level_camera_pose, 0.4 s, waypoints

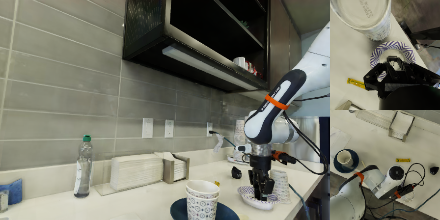R 394 271 660, 2 100 0, 0 0 -100, 31. Camera 295, 0 -8 100, 100 -6 0
R599568415502600500500500400031

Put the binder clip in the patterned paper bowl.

R598567416500600500498500400000
